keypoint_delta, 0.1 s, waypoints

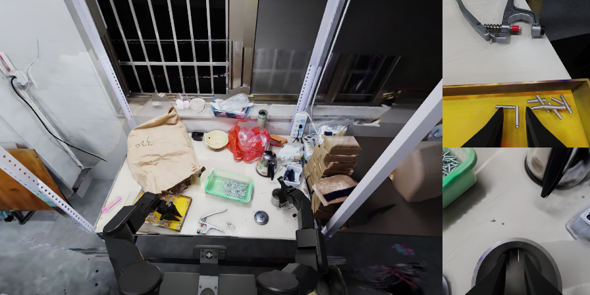R 306 1143 676, -33 74 59, 87 0 49, 18. L -260 1207 554, 77 59 -23, -30 1 -96, 22. Camera 1225, -1 74 67, 100 2 0

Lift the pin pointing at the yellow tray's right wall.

R501500500497502496505502500 L500500500501500504499500496
